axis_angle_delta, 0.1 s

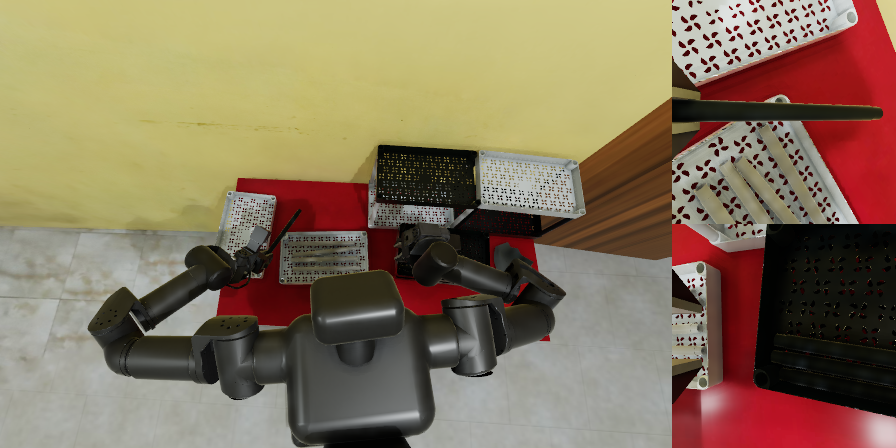R 273 -193 175, 2 26 -96, -100 10 1, 34. L 319 262 103, 35 -26 -90, -60 -80 0, 17. Camera 25 26 1290, 31 -2 -95, -9 -100 -1

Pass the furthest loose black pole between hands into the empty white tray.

right rotation: 0.81 0.17 0.56 0.1; gripper: 3.4
left position: 0.8 3.0 -0.6; rotation: -0.02 -0.15 0.99 6.4; gripper: 0.0
